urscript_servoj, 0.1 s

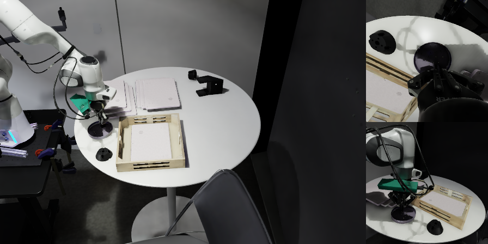R joints 8 -1 -15 -146 1 146 -44, 450 -59 21, 0 -1 -100, -59 81 0, 7. Camera 828 -1202 1006, 0 76 -65, 100 0 0
servoj([0.1380, -0.0092, -0.2655, -2.5488, 0.0176, 2.5416, -0.7653])
rq_move(234)

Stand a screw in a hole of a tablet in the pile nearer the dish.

servoj([0.1376, 0.0029, -0.2649, -2.5378, 0.0277, 2.5412, -0.7853])
rq_move(235)
